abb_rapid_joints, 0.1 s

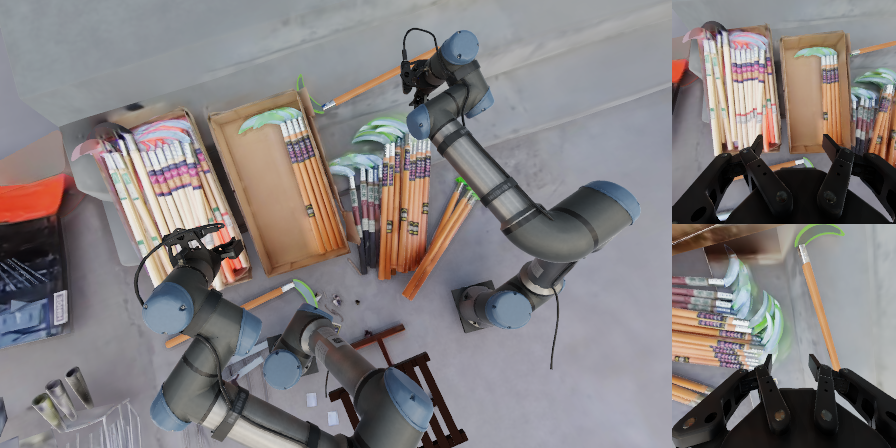R joints -71 -115 -71 -67 90 -67, 746 -249 379, 28 9 -96, 96 -11 27, 58. L joints -45 -53 -110 -85 69 39, 373 414 514, 49 -1 -87, 1 -100 1, 88. Camera 193 140 1295, 20 -4 -98, -24 -97 -1
T_ROB_R: MoveAbsJ [-71.2,-114.7,-70.8,-67.4,89.8,-66.6], vmax, fine, tool0;
T_ROB_R: g_MoveTo 58.3;
T_ROB_L: MoveAbsJ [-45.1,-52.9,-110.2,-85.1,69.5,39.4], vmax, fine, tool0;
T_ROB_L: g_MoveTo 87.6;

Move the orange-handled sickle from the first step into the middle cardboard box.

T_ROB_R: MoveAbsJ [-70.6,-126.5,-55.4,-73.1,89.5,-78.2], vmax, fine, tool0;
T_ROB_R: g_MoveTo 52.3;
